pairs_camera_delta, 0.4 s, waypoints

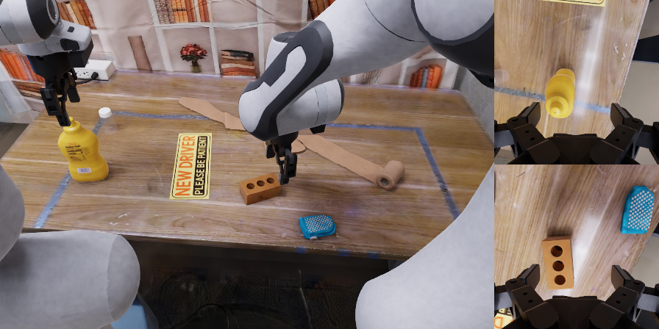R 71 8 860, -3 71 70, 29 68 -67, 85. L -398 -121 808, -3 72 70, 11 70 -71, 85. Camera 731, 3 -71 -70

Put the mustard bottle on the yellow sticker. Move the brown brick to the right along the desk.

R: position x=-35 y=+12 z=+45 rotation rx=+0.0 ry=-3.1 rz=-3.0 | L: position x=-29 y=-9 z=+28 rotation rx=+0.3 ry=-1.6 rz=-1.6
